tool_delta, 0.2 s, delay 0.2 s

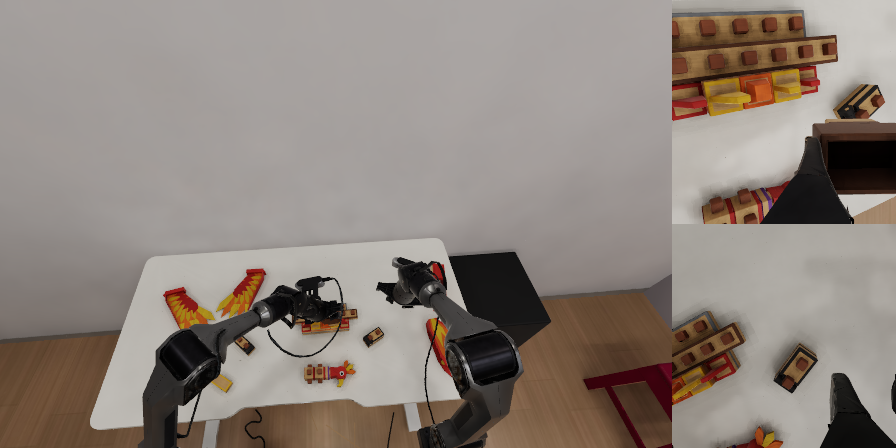R 171 863 413, -1 98 17, 93 7 -35, 27. L -31 899 387, 41 89 20, 91 -41 -3, 51. Camera 1073, -1 77 63, 100 1 0

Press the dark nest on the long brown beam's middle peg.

R493558472500509514501 L531490522522502501459
